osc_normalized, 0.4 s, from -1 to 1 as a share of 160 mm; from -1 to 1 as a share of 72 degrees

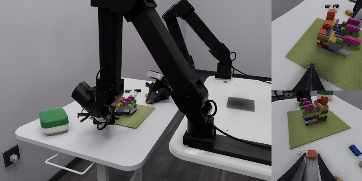R 267 -76 9, 34 81 -48, 92 -38 0, 26. L 346 155 16, 34 -75 -57, -91 -41 1, 0. Camera -72 841 409, 38 -86 -34, -91 -40 0

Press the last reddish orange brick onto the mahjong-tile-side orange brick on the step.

[-0.004, -0.007, 0.015, -0.001, 0.000, -0.001, 0.44, 0.000, 0.000, 0.000, 0.000, 0.000, 0.000, 1.00]
